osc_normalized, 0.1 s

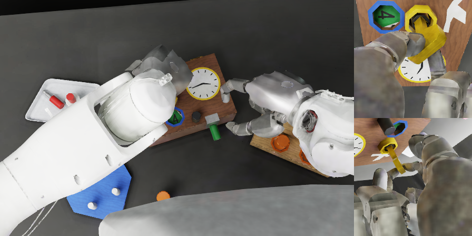R 405 -86 160, 0 50 -87, -100 0 0, 40, tips -50 -73 198, -47 -119 197, -22 -77 97, -3 -81 92, 17 -86 82. L 471 26 126, 11 16 -98, 88 -47 2, 8, tips -38 92 189, -38 107 190, -17 81 98, 1 83 91, 21 85 83. Camera 196 38 899, 27 -3 -96, -10 -99 0

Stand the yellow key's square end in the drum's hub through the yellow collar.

[0.000, 0.000, 0.000, 0.000, 0.000, 0.000, 0.12, 0.000, 0.000, 0.000, 0.000, 0.000, 0.000, 0.000, 0.000, 0.000, 0.000, 0.000, 0.000, 0.000, 0.000, 0.000, -0.006, -0.005, -0.034, 0.000, 0.000, 0.000, 1.00, 0.000, 0.000, 0.000, 0.000, 0.000, 0.000, 0.000, 0.000, 0.000, 0.000, 0.000, 0.000, 0.000, 0.000, 0.000]
